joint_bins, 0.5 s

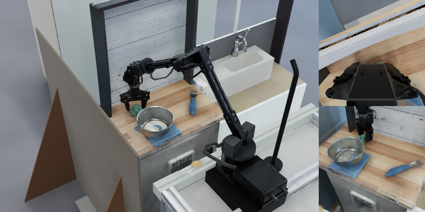R joints 14 34 -5 1 56 36, 391 101 23, 1 1 -100, -41 -91 -1, 43. Camera -550 646 960, 62 -43 -65, -57 -82 0

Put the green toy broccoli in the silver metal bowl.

128 109 123 127 151 128 0
